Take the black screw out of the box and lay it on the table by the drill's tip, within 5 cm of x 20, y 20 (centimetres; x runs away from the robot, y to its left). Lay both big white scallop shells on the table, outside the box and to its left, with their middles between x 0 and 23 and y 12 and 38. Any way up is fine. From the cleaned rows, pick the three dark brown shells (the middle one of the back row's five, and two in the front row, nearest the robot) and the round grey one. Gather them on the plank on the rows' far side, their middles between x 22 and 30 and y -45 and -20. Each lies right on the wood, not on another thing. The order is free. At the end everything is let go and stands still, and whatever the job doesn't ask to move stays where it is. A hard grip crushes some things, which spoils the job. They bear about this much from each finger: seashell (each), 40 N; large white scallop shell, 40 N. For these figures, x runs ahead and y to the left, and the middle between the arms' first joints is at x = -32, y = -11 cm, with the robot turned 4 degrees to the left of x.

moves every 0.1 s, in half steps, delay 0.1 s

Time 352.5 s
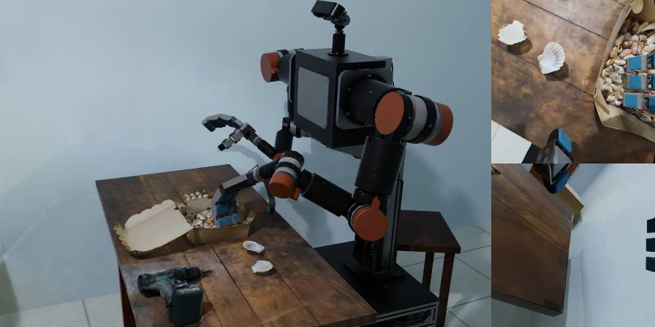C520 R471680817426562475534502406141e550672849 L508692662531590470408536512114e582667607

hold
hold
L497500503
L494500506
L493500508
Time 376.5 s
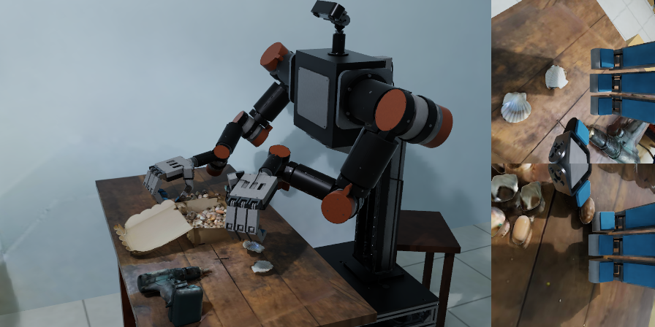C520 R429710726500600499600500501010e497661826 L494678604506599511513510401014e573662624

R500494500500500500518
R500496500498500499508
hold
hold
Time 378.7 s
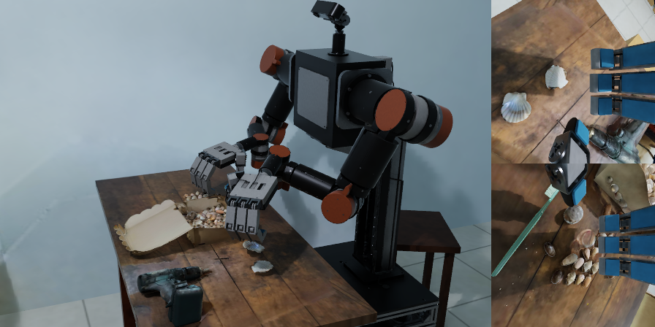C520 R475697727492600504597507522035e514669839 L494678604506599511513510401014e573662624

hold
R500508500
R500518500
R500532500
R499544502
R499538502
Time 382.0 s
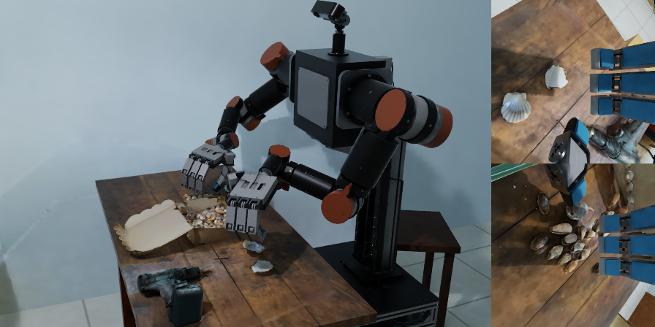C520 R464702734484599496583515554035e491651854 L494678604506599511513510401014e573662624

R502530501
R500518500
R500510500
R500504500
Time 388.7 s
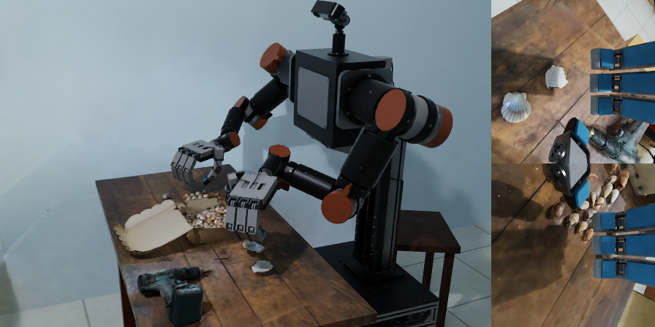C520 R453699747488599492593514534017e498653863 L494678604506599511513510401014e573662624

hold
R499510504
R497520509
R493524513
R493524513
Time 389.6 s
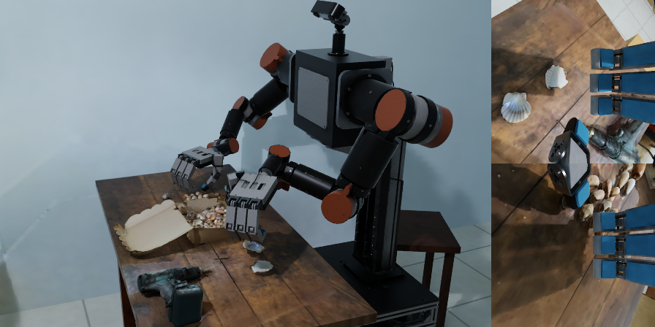C520 R452707749488599491593514534017e497653862 L494678604506599511513510401014e573662624

R500504506
R497502514
R497502520
R496502524
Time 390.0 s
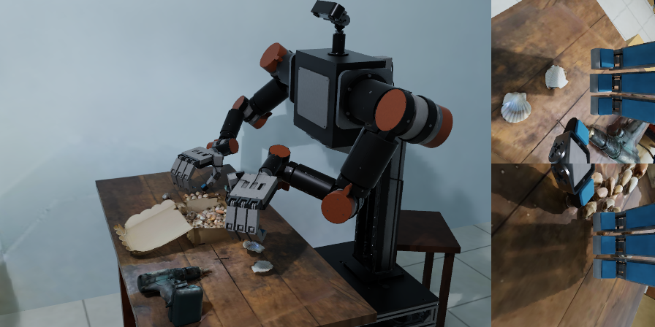C520 R452707751488599491593514534016e497652863 L494678604506599511513510401014e573662624

R495502526
R494502528
R494502523
R496502518
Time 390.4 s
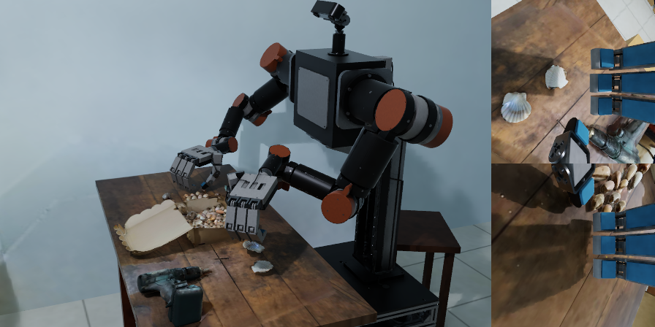C520 R451708756488599491593514534016e498650867 L494678604506599511513510401014e573662624

R499498508
R499494502
R506478500504502495500
R513466498505502491500
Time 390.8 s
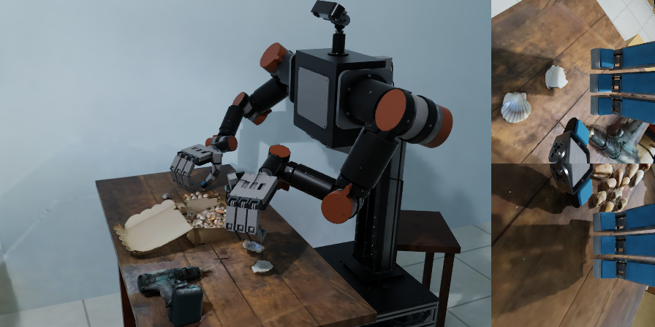C520 R451706758489599494593512534017e498649869 L494678604506599511513510401014e573662624

R526466492508500484500
R533472491512498479500
R522484493505498487500
R508494496
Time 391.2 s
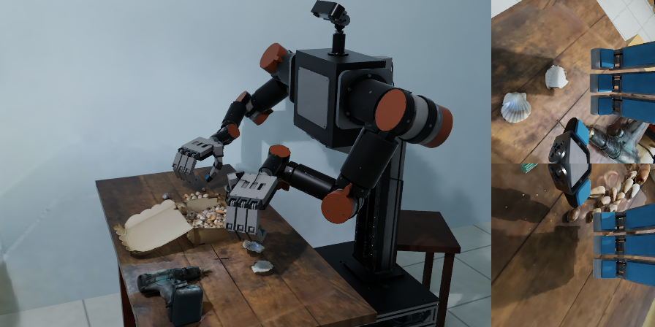C520 R456700756500600499594500535017e500649871 L494678604506599511513510401014e573662624

hold
hold
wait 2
R499504497500510500500
R499506497500518500500
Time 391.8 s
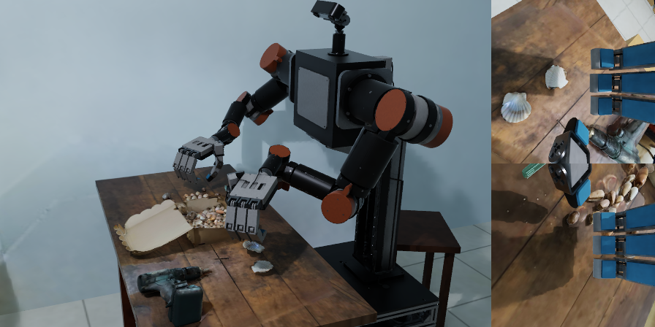C520 R455700757499600500595501532017e502651870 L494678604506599511513510401014e573662624

R506516496499526497500
R503526497499532497500
R505536498498524495500
R503540503499514497500
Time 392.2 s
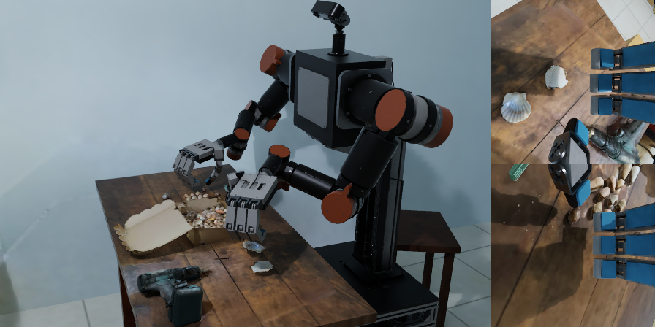C520 R455704756500600499599500514017e509659865 L494678604506599511513510401014e573662624

R501534504500506500500
R501526503
R499516502
R500508500
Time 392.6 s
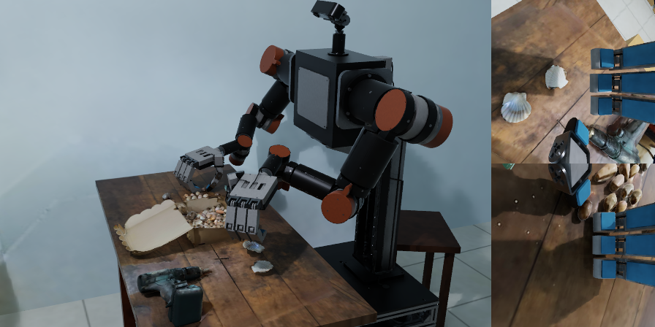C520 R456711757501600499600499510017e511661863 L494678604506599511513510401014e573662624

hold
hold
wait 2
R502502501502500501495
R502504501502500501495
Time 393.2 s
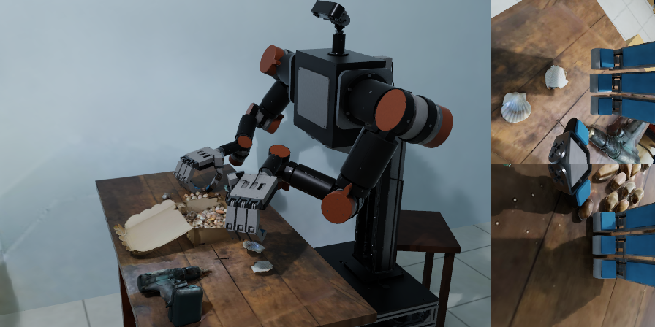C520 R456711757500600499600500510015e510661863 L494678604506599511513510401014e573662624

R500504500500500500495
R500502500500500500495
hold
R499502502500500500505
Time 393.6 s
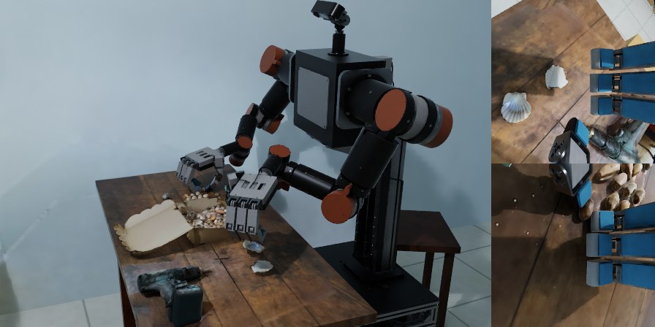C520 R456712757500600499600500510005e511661863 L494678604506599511513510401014e573662624

R499496502
R499490502
R500468500
R500450500
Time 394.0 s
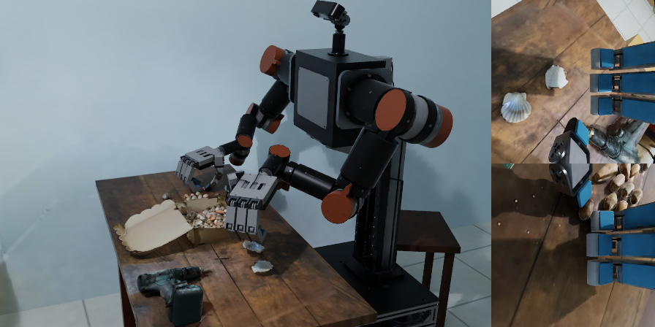C520 R456708757500600500600500510005e511661863 L494678604506599511513510401014e573662624

R500452500
R500460500
R500478500
R500494500
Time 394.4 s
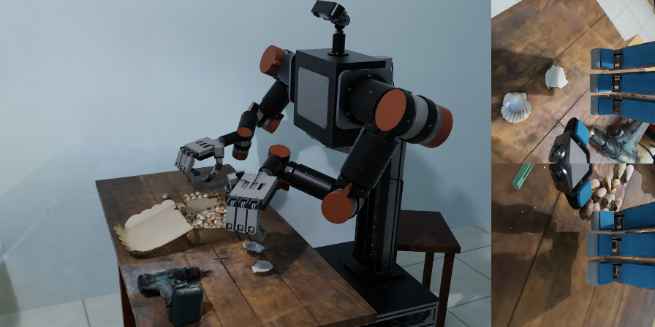C520 R456700757501600499600499510005e511660865 L494678604506599511513510401014e573662624

hold
hold
R482504496500500500496
R467506492
R433508485
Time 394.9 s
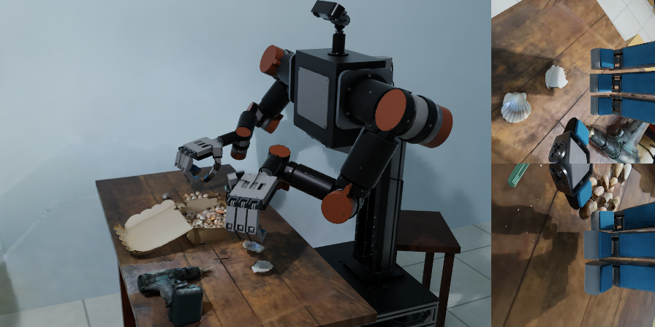C520 R452701756501600499600499510000e508659862 L494678604506599511513510401014e573662624

R406512479502502501500
R388514475
R382516473499502502505
R397520478
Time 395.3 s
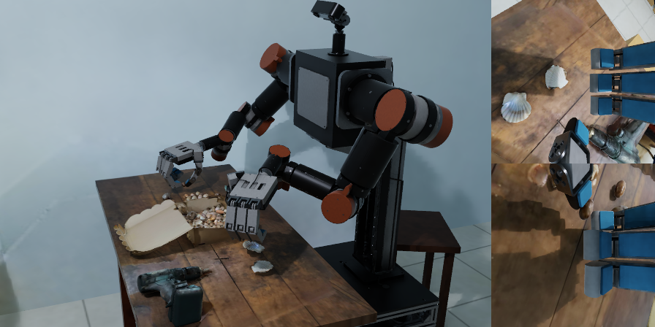C520 R433704752501600499600499509000e499657855 L494678604506599511513510401014e573662624

R417524483
R448524490
R474522495
R492516497
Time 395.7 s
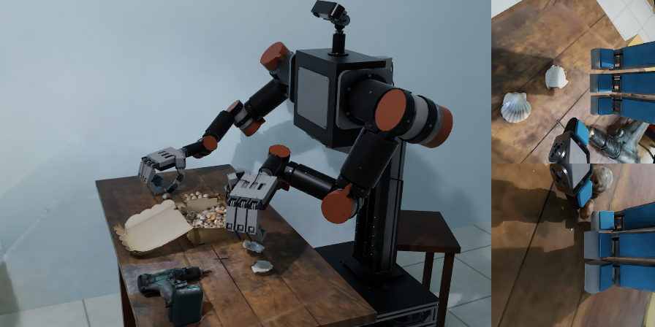C520 R418709748501600499600499508000e490654847 L494678604506599511513510401014e573662624

R498510499
R500504500
hold
hold
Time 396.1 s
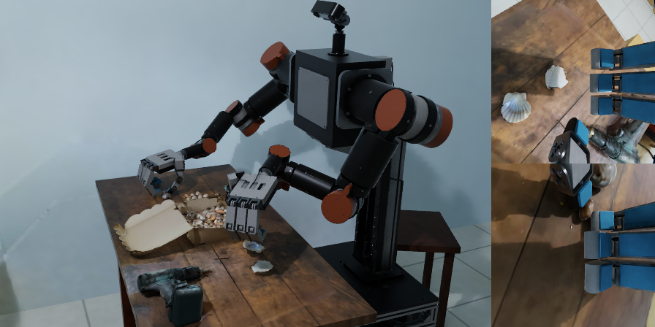C520 R418711748500600499600500508000e490653845 L494678604506599511513510401014e573662624

hold
R500498500500500500522
R500494500500500500522
R500496500500502500511
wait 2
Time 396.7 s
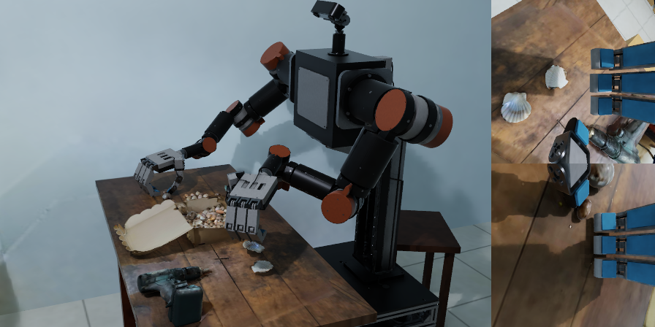C520 R418710748500600499600500508020e490654845 L494678604506599511513510401014e573662624

hold
hold
R502484501
R502470501501498498500
R524458487511490500500
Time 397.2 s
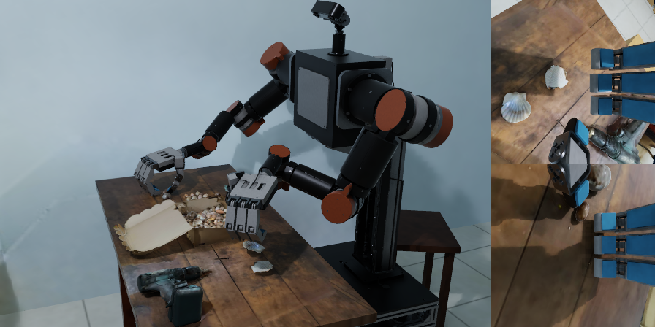C520 R418707748501600500600499508020e490654846 L494678604506599511513510401014e573662624

R542450477521480501500
R556468467520476499500
R556486467520476499500
R558494468522474499500
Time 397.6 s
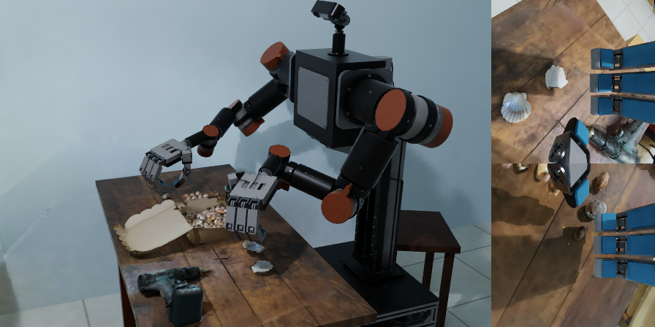C520 R429701743499599517597497525021e487651846 L494678604506599511513510401014e573662624

R556494469523474500500
R580496473521458501500
R606496478517440500500
R604498501501432498500
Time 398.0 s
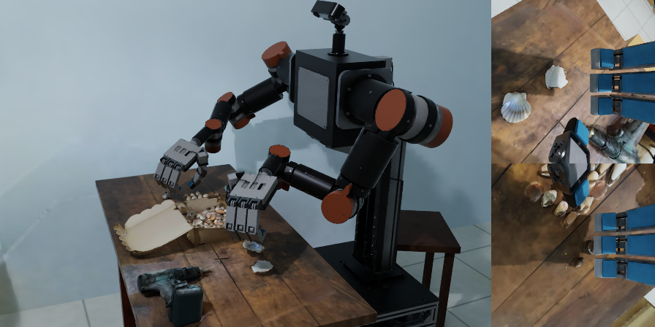C520 R444700737492595529587492549021e482645846 L494678604506599511513510401014e573662624

R598498518487426493500
R596506528484432490500
R593498520483434489500
R567498514486452491500
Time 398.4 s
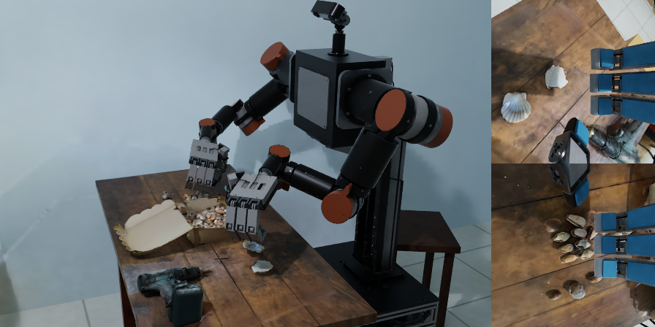C520 R469700741482598512541496591021e491653850 L494678604506599511513510401014e573662624

R540500508491472495500
R520500505497486497500
hold
hold
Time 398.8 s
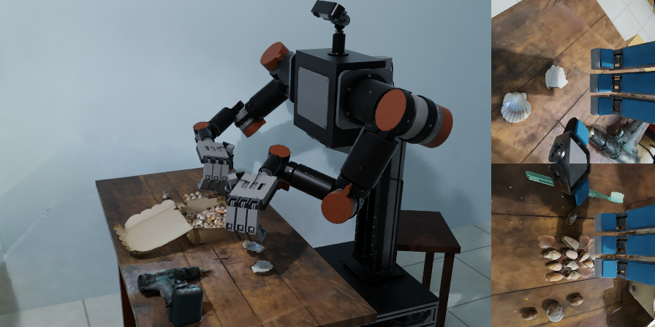C520 R473700742484598506530499596021e491654848 L494678604506599511513510401014e573662624

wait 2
R498508499
R496516501
R493526502
R490534503499500502500
